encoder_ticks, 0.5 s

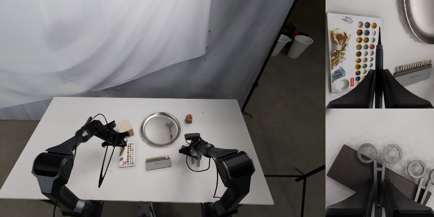R joints 25 100 -39 -20 16 35, 308 -219 32, 34 2 -94, 5 -100 0, 11. L joints -10 99 -58 -34 52 4, 315 164 110, 8 -44 -89, 17 -88 45, 9. Camera -117 -53 956, 63 0 -78, 0 -100 0
2334,3184,1609,1822,2235,2446,11,1930,3178,1383,1662,2636,2096,9

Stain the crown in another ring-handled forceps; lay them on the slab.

2328,3196,1613,1806,2218,2468,0,1930,3178,1383,1662,2636,2096,0
